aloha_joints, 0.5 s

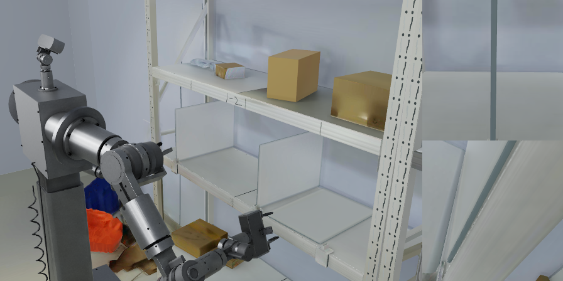R joints 81 -40 -84 -88 33 4 76, 646 -564 6, 97 21 -15, -4 -44 -90, 92. L joints 70 77 -30 -79 80 72 -98, 618 224 104, 98 1 18, 1 -100 0, 96. Torso joints 68. Base. Camera -504 -1736 961, 55 76 -34, 81 -59 0
[1.213, 1.338, -0.524, -1.377, 1.399, 1.256, -1.702, 1.00, 1.409, -0.695, -1.473, -1.543, 0.571, 0.073, 1.326, 0.96, 0.068, 0.000, 0.000, 0.000]

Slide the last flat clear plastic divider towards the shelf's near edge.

[1.213, 1.338, -0.524, -1.377, 1.399, 1.256, -1.702, 1.00, 1.404, -0.681, -1.530, -1.428, 0.645, -0.116, 1.446, 0.97, 0.068, 0.000, 0.000, 0.000]
